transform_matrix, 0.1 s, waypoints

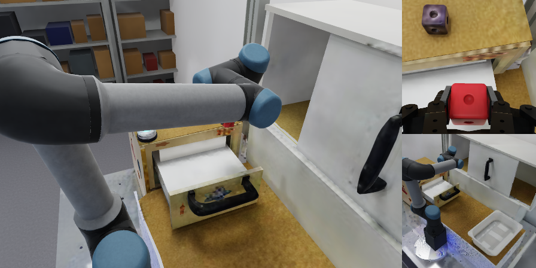R 407 319 304, 4 46 -89, 99 -15 -4, 31. Camera 40 -358 768, 30 77 -57, 93 -37 0
matrix: 0.150 0.988 0.037 0.407 0.874 -0.149 0.462 0.319 0.462 -0.037 -0.886 0.304; gripper: 0.031

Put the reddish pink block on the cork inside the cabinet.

matrix: 0.295 0.945 0.142 0.481 0.851 -0.327 0.410 0.311 0.434 0.000 -0.901 0.300; gripper: 0.000
